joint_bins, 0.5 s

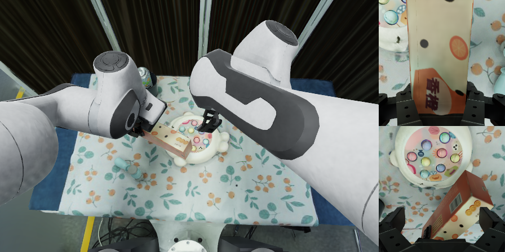R joints 16 -10 0 -140 32 131 41, 440 -49 243, -3 40 -91, -100 0 3, 85. L joints -15 -2 0 -144 -1 143 60, 446 132 149, 0 -1 -100, -87 49 -1, 44. Camera 146 -23 824, 41 1 -91, 0 -100 -1

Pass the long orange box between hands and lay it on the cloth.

128 128 128 127 130 128 127 255 127 129 122 135 127 121 70 11
